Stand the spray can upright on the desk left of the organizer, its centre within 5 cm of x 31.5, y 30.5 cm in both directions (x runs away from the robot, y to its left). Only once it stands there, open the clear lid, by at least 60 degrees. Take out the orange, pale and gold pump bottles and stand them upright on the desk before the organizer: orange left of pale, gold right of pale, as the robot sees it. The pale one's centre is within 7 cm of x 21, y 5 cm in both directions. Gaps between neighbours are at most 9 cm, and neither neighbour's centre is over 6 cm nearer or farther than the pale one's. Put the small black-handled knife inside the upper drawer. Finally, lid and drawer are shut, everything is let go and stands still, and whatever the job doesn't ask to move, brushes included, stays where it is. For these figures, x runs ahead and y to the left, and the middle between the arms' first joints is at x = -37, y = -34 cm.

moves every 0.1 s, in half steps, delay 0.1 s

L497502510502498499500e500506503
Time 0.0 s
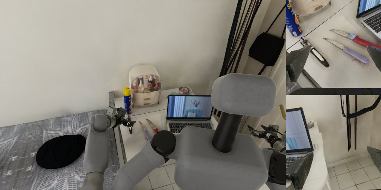C538 R679708434495529596600503505089e654715281 L481706446545559567583499444089e456675307

L489508533508492497500e496522512
L479516567515484494500e496542525
L473524593519480492500e492558540
L474528612522476489500e491568556
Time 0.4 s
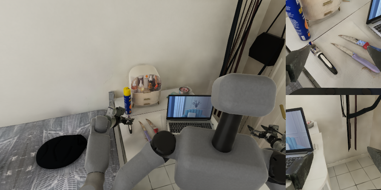C538 R679708434495529596600503505089e654715281 L477708458539550577589502453089e455681312

L472532623522472489500e492572565
L477536627519470489500e493570573
L483534625519470489500e495564579
L489532613516472491500e497556578
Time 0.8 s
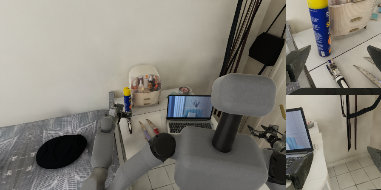C538 R679708434495529596600503505089e654715281 L470714484523534591597502475089e453694325

L493530598513474494500e497544576
L499522582509478496500e499532567
L500518559506484498500e498522553
L503508535504492499500e500512532
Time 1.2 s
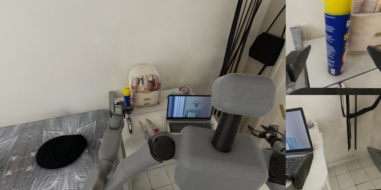C538 R679708434495529596600503505089e654715281 L468718501508527596600500492089e453701337

L502506513e499506513
L501502504
hold
hold
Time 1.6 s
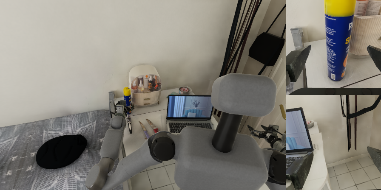C538 R679708434495529596600503505089e654715281 L468719503507526596600500493089e453703342

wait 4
L502506523
L502512545
L504516561
L504518561
L503512542
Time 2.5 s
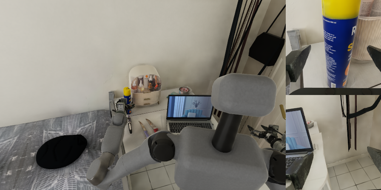C538 R679708434495529596600503505089e654715281 L469722514507526596600501493089e452703350

L502510533
L502508533
L503508532
L501506522
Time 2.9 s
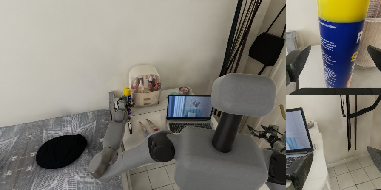C538 R679708434495529596600503505089e654715281 L470723520507526596600500493089e452704357

L500504510
hold
L500500500500500500460
L502498499500500500460
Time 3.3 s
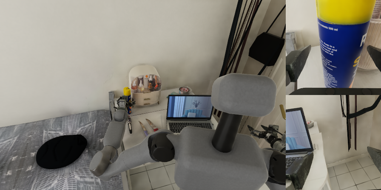C538 R679708434495529596600503505089e654715281 L470724522506526596600500493084e452705359

L502498499500500500461
L500500500500500500480
L500500500500500500484
L500500500500500500484
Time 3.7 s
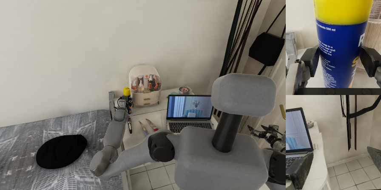C538 R679708434495529596600503505089e654715281 L470724522506526596600500493057e452705359

L500500500500500500484
L500490500
L500480500
L500470500
L500462503
L500472503
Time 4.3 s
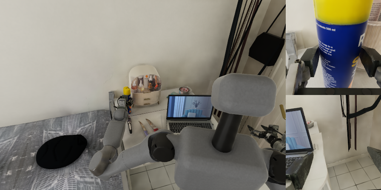C538 R679708434495529596600503505089e654715281 L470721521506528596600500493057e452704359

L500482503
L500490503
L500490503
L500488503
L500488503
L500490503
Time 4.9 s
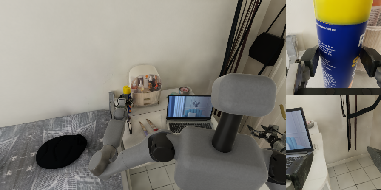C538 R679708434495529596600503505089e654715281 L470720521506527596600500493057e451703360

L498492501
L500494500
hold
hold
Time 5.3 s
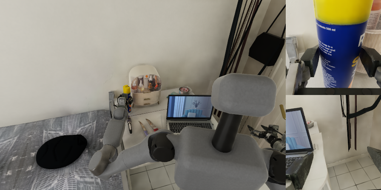C538 R679708434495529596600503505089e654715281 L470719522506526596600500493057e451703360

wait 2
L486502522
L473502541
L462502557
L461504562
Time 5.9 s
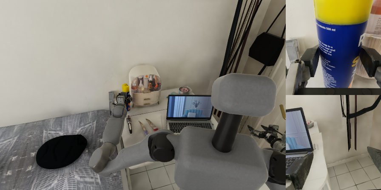C538 R679708434495529596600503505089e654715281 L467718527507526596600500493057e451703364

L457504565
L473502539
L473506539
L471510552
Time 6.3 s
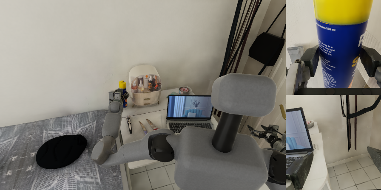C538 R679708434495529596600503505089e654715281 L460719538507526596600500493057e452702376

L462506557
L469510546
L478516538
L489528523
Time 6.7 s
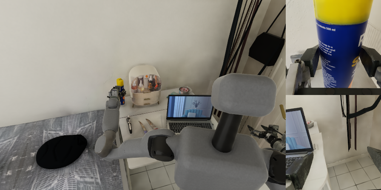C538 R679708434495529596600503505089e654715281 L453720548506526596600500493057e455702384

L496532508
L503524500
L504512499
L504506499500502500520
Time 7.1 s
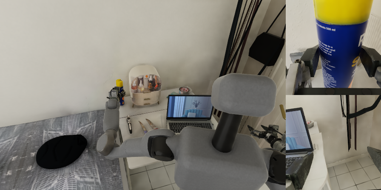C538 R679708434495529596600503505089e654715281 L452723549506526596600500494057e456702386

L504506499499502498520
L502508499497500500516
L502510499497500500506
L502508499
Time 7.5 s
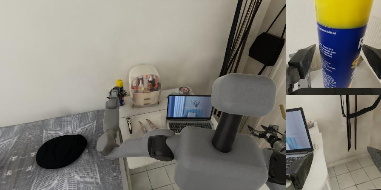C538 R679708434495529596600503505089e654715281 L453723549506526596600500493075e456702386

L503506500
L503506500
L503504500
L502492482
L503480466
L498458445
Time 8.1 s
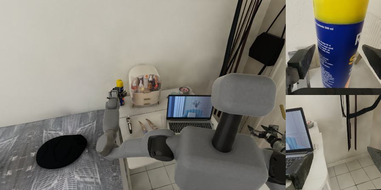C538 R679708434495529596600503505089e654715281 L453722546507527596600499493076e454701382

L501446428
L502440420
L505440418
L505438418
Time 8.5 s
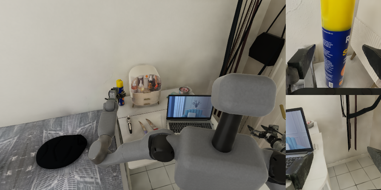C538 R679708434495529596600503505089e654715281 L453712530507527596600499493076e448697368

L505438418
L505438421501500502496
L503440422
L502450437
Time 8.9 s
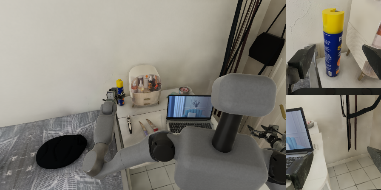C538 R679708434495529596600503505089e654715281 L453702516506527596600500493074e447696355

L504460453e498486455
L504478475e493482473
L501490492
hold
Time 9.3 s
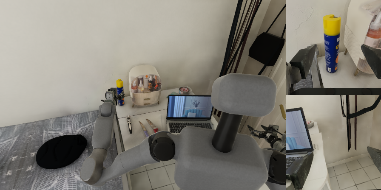C538 R679708434495529596600503505089e654715281 L454696508507527596600500493073e447695347

L498496501
L498496501
hold
hold
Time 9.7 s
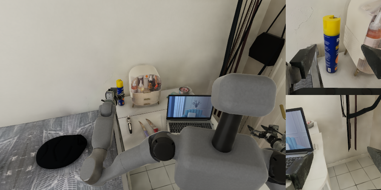C538 R679708434495529596600503505089e654715281 L454696508507527596600500493073e447695347

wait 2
L498506501e502504499
L499520506500496500500e506510501
L503546510499492498500e512520506
L512568516497490500500e515532511
L522582521497488500500e523538518
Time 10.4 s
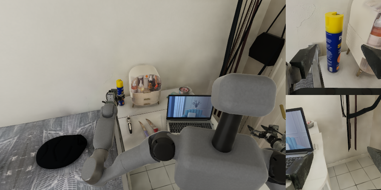C538 R679708434495529596600503505089e654715281 L453703510501527596600500499073e449698349

L537590525499486498500e526544523
L554594528499486498500e529548531
L574592528499488498500e534550537
L594582529499490498500e536548543
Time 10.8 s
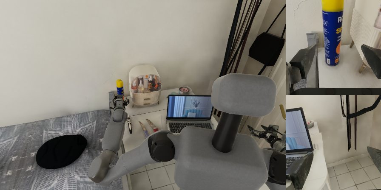C538 R679708434495529596600503505089e654715281 L462720515489527596599500511073e454707355

L610572527502492499500e539546548
L625558527504496499500e540544553
L631546522504498499500e541538554
L632528519506498501500e539532555
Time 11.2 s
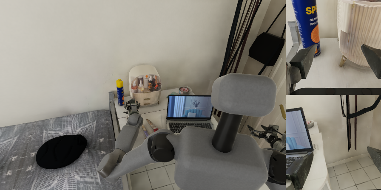C538 R679708434495529596600503505089e654715281 L483732520483524596599500517073e462715364

L628514515507500503500e538526554
L617504510508502501500e534520547
L597500505507502500500e528516539
L574498501e521510529
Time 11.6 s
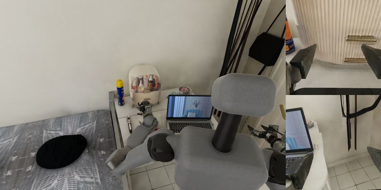C538 R679708434495529596600503505089e654715281 L505734522482519597598500518073e468720373

L547498501e514506520
L524496503e506502508
L508498501
L506498501
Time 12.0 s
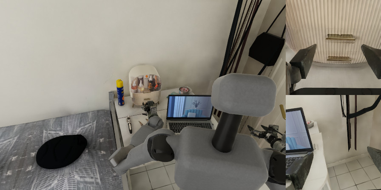C538 R679708434495529596600503505089e654715281 L510733522483519597598499518073e470721376

L506500501
L506500501
L506500501
hold
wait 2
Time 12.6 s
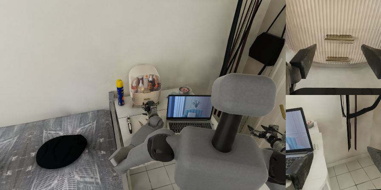C538 R679708434495529596600503505089e654715281 L511733522483519597598500518073e471721377

hold
L498502514501500502500
L496504530
L495504538
L495502538
L496502522
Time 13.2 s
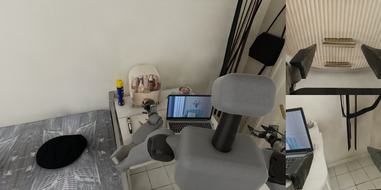C538 R679708434495529596600503505089e654715281 L510734528483518597598500518073e472721380

L497502507
L500502500502502499472
L502500499502502499472
L497502500500500500480
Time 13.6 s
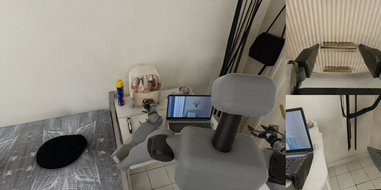C538 R679708434495529596600503505089e654715281 L510734530483517597598500517060e473721381

L500502500498500501490
L499502498498500501490
L499502498500500500490
L502502479
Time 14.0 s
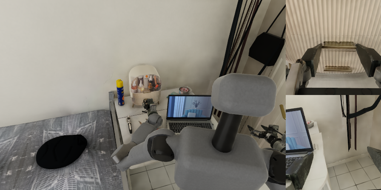C538 R679708434495529596600503505089e654715281 L510734530483517597598500517056e472721380

L505502459
L509502444
L510502439
L511502433
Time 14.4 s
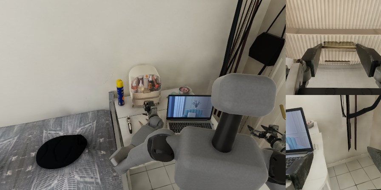C538 R679708434495529596600503505089e654715281 L512734520483517597599500517056e470721374

L511502433
L511502433
L510502434
L510502441
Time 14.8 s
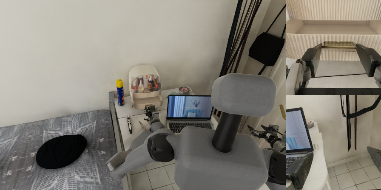C538 R679708434495529596600503505089e654715281 L514734507483517597599500517056e467720367

L509502447
L504502468
L501502487
L500502497499500498514
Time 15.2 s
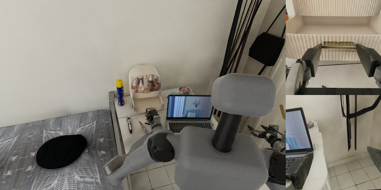C538 R679708434495529596600503505089e654715281 L515734500483517597599500517056e465719362

L499502498499500498512
L500500500500500500509
L500496500
hold
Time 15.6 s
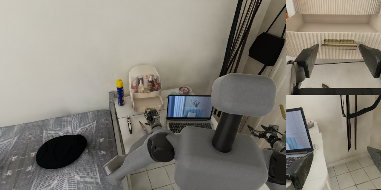C538 R679708434495529596600503505089e654715281 L515735500483518597599500517066e464718361

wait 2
L500486486
L501472470
L495452459500500500484
L489436454499500498484
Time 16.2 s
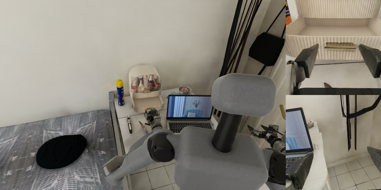C538 R679708434495529596600503505089e654715281 L514730495483518597598500517062e462716359

L485436469502502499471
L486446483502502499479
L490472493500500500486
L498488497500500500495
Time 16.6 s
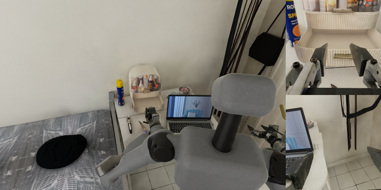C538 R679708434495529596600503505089e654715281 L512719491483517597599500517034e457711357

hold
hold
hold
L498502501500502503500e497496500
L493500505500504507500e486484498
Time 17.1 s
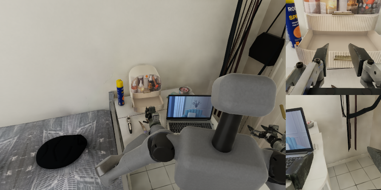C538 R679708434495529596600503505089e654715281 L512719491484518597599500516033e456709357

L489498508499510513500e472466498
L485496510498518521500e457444498
L485496513497522527500e450426501
L490496514495528531500e447410508
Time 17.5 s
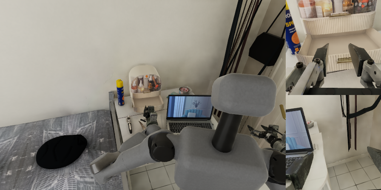C538 R679708434495529596600503505089e654715281 L510718493493517598599514504033e449698357

L500498514491534536500e446394517
L514498512489538540500e449382529
L532504507486544539500e458370542
L550512499483550542500e469364554
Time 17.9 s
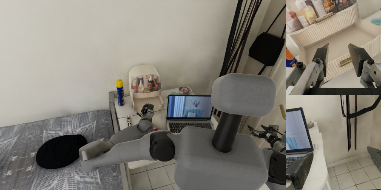C538 R679708434495529596600503505089e654715281 L513718495513524596591536479033e440679362

L570522487478554542500e484362568
L586532473476558542500e502364582
L600542454473562541500e521366598
L612556433469564539500e539378610
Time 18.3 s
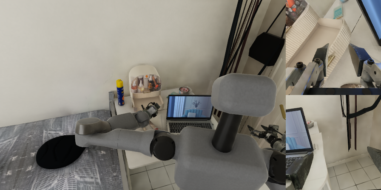C538 R679708434495529596600503505089e654715281 L530723490539547579560552439033e438651377

L613564415468564538500e554398614
L612568396467564536500e568416616
L607566378463562534500e581432614
L596562366463558531500e588450610
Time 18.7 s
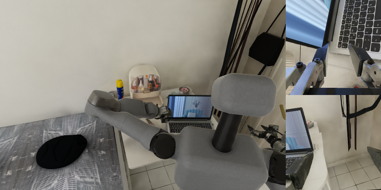C538 R679708434495529596600503505089e654715281 L556738466551578535503539408033e452630402

L583554361467556526500e591466600
L567548359467552523500e590480588
L554538369471546521500e586492576
L543526384476540517500e577500563
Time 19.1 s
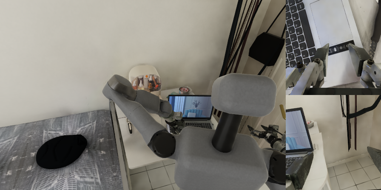C538 R679708434495529596600503505089e654715281 L569747441544590501467517407033e468624419

L529518403479532515500e564504548
L519512430485522510500e547506535
L511506460492512506500e526504519
L503502483497506502500e510502507
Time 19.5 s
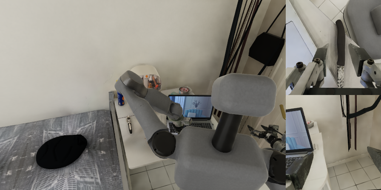C538 R679708434495529596600503505089e654715281 L575751422533592480447501415033e480624429

hold
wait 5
L500504500
L500508500500498500500
L500512500
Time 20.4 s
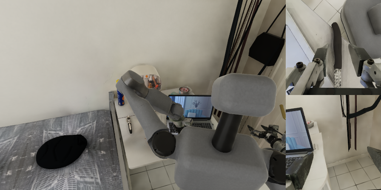C538 R679708434495529596600503505089e654715281 L575751422532592479446500416033e481624430

L498512501
L498512501500496500500
L498512501
L497512500
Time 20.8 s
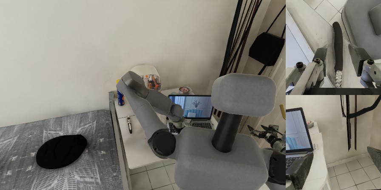C538 R679708434495529596600503505089e654715281 L575753422533592480447501415033e481626430

L498512501498496501500
L498512501
L498512501
L498512501
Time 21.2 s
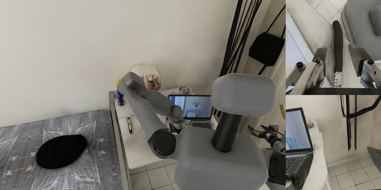C538 R679708434495529596600503505089e654715281 L575755422533592480448500414033e482627431

L498514501
L498514501
L497512500
L498512501
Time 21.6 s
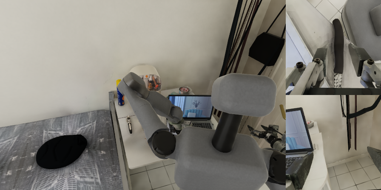C538 R679708434495529596600503505089e654715281 L575758422533592480449500414033e482628432

L498512501
L498510501
L497508500
L498508501
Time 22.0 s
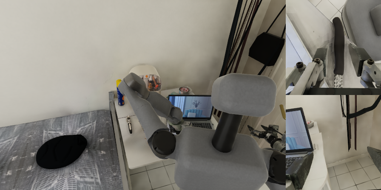C538 R679708434495529596600503505089e654715281 L575759422533592480449500414033e483629432

L498508501
L498506501
L497506500
L498508501
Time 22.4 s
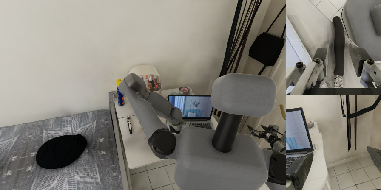C538 R679708434495529596600503505089e654715281 L575760422533592480449500414033e483630433

L498508501
L500500500
hold
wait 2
L500500500500500500475
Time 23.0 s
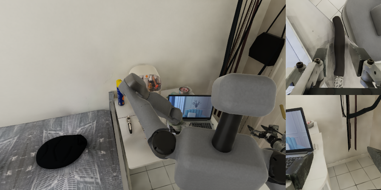C538 R679708434495529596600503505089e654715281 L575760422533592480449500414033e483630433

L500500500500500500475
L500500500500500500483
L500500500500500500491
L500500500500500500492
